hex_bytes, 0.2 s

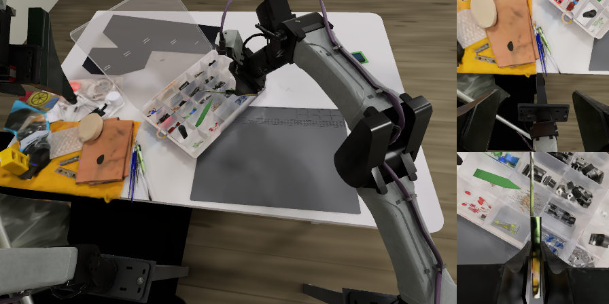R -3 471 443, -73 66 17, 19 -4 98, 10. L -323 253 262, 6 89 45, 99 -1 -11, 87. Camera 561, -6 88 46, 100 7 0

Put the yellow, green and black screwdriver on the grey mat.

8F58257047B288E790F77800800800800800800000
